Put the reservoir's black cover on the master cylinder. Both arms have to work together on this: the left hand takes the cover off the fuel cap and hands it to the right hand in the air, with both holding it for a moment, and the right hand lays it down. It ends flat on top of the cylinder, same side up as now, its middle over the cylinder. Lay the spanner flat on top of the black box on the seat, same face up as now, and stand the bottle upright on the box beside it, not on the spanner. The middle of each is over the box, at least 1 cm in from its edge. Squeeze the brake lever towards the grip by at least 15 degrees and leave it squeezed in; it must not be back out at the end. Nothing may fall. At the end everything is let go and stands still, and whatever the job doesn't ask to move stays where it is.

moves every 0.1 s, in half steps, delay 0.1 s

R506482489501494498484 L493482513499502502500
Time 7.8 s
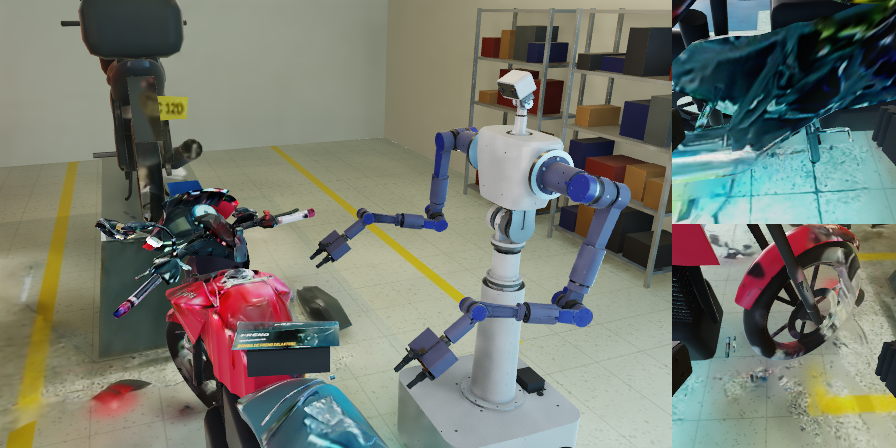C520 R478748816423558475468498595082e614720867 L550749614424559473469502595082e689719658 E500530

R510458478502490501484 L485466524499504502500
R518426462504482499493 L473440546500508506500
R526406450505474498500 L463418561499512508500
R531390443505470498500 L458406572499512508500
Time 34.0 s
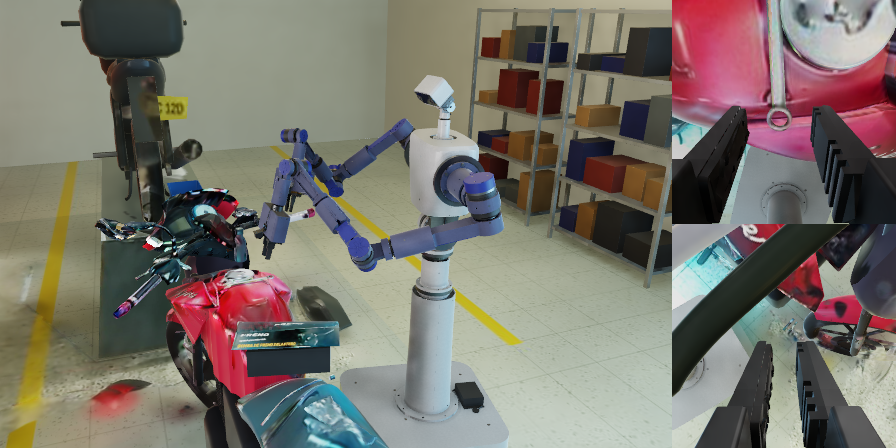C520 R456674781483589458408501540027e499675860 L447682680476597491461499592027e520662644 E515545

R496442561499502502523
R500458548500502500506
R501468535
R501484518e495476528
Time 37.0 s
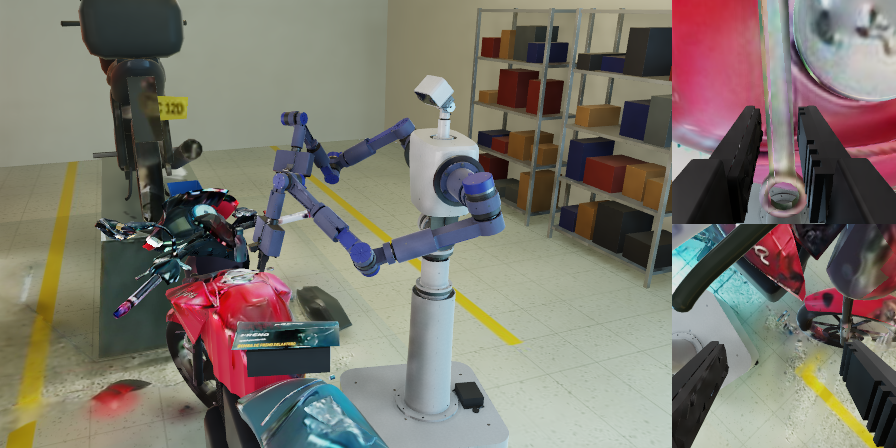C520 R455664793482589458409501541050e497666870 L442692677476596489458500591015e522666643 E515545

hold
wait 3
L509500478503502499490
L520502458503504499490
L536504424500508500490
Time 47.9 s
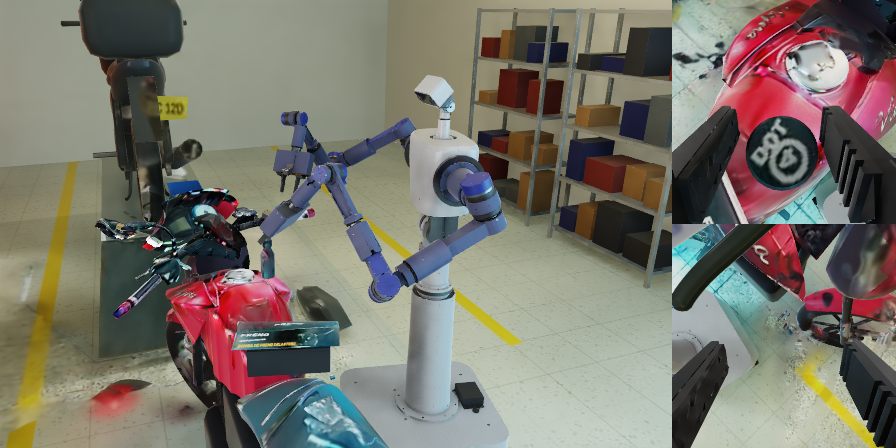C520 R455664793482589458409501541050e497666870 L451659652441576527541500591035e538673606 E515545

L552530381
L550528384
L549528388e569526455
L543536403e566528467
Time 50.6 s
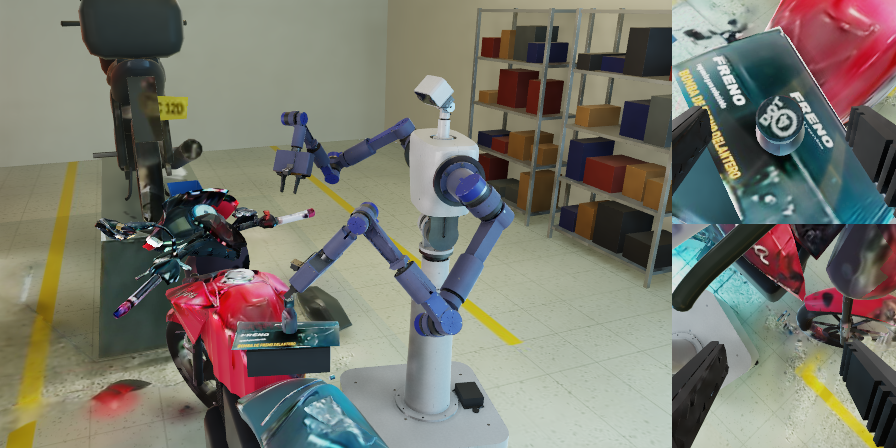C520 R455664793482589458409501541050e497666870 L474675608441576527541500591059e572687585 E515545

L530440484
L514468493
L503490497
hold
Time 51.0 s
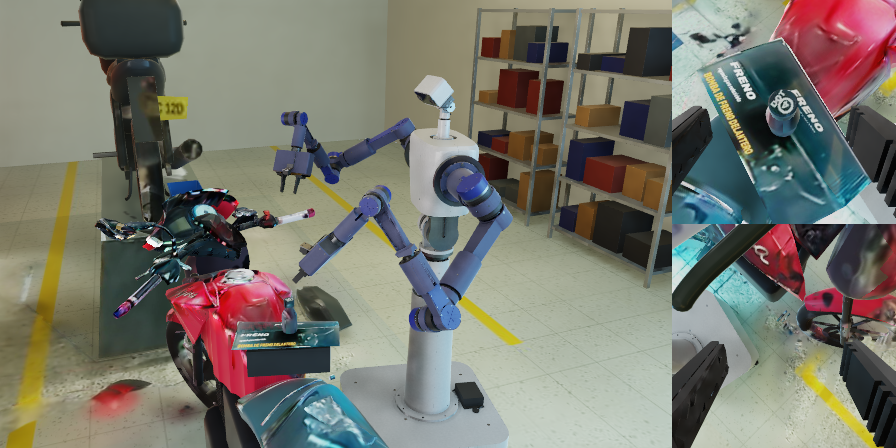C520 R455664793482589458409501541050e497666870 L479664605440576526541500591059e570682582 E515545

hold
hold
hold
hold
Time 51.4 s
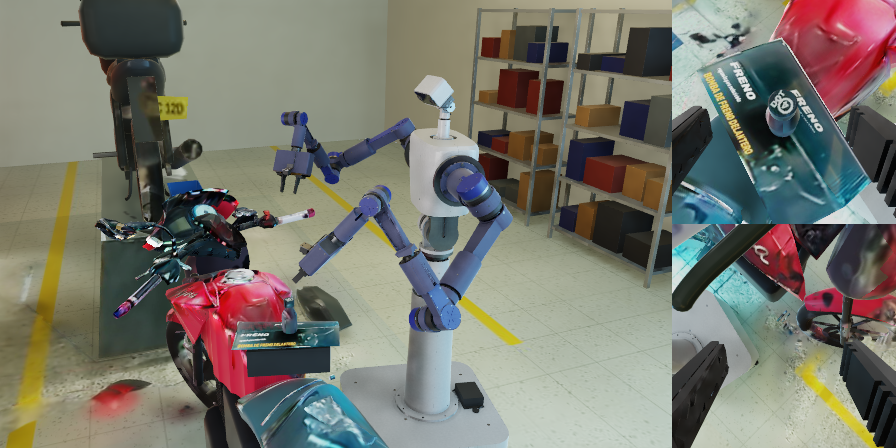C520 R455664793482589458409501541050e497666870 L479664606440576527541500591059e570682582 E515545

hold
hold
hold
hold
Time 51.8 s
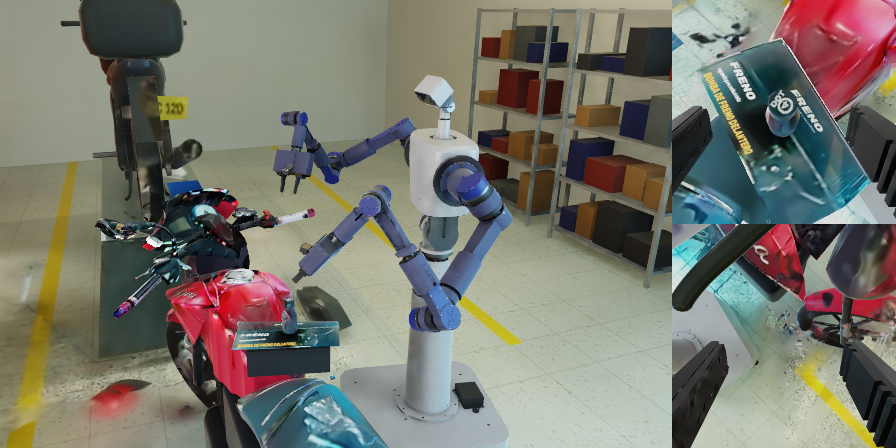C520 R455664793482589458409501541050e497666870 L479664606440576527541500591059e570682582 E515545

hold
hold
hold
hold
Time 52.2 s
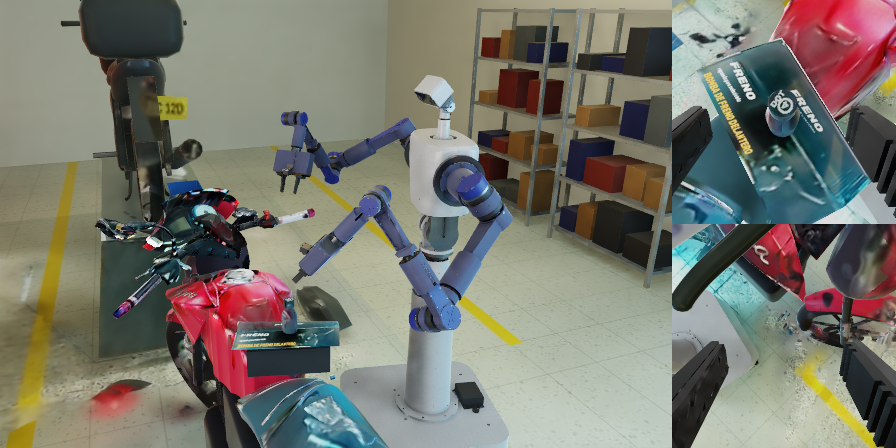C520 R455664793482589458409501541050e497666870 L479664606440576527541500591059e570682582 E515545

done
